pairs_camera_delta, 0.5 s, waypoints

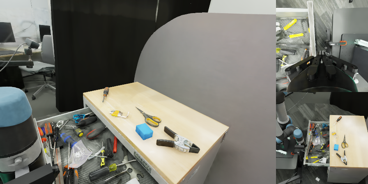R -265 278 353, -9 91 41, -76 21 -62, 1. Camera 390, 9 -91 -41

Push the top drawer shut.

position x=-2 y=+22 z=+9 rotation rx=-0.1 ry=+0.0 rz=-0.1 grip=-1
